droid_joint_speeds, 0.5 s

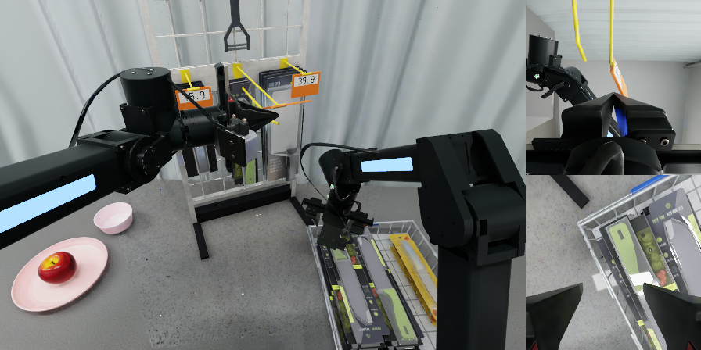R joints 9 117 80 -41 3 -145, 421 -197 162, 22 -1 -98, -44 -89 -9, 67. L joints -22 87 72 12 50 91, 358 -32 517, 31 -95 -2, 2 -1 100, 0. Camera -57 3 709, 80 -4 -60, -6 -100 -1

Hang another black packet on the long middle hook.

[-0.15, 0.42, 0.23, -0.21, -0.06, -0.81, 0.22, 0.00, 0.00, 0.00, 0.00, 0.00, 0.00, 1.00]
